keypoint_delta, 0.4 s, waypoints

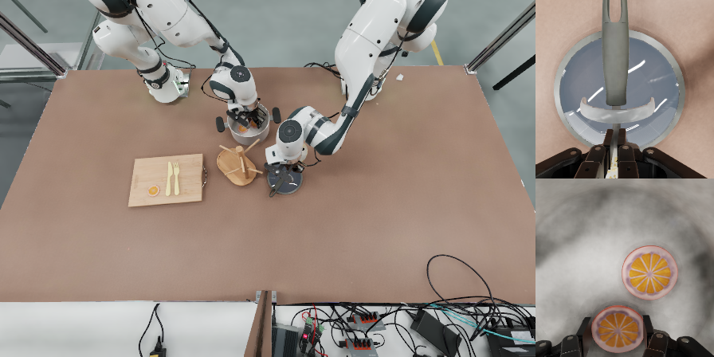R -82 924 637, 8 99 10, -79 0 61, 56. L 84 882 369, 7 99 8, -82 1 57, 9. Camera 939, -2 94 34, 100 2 0

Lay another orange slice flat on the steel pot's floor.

R500497500509500492490501508 L500500500507500495493500505
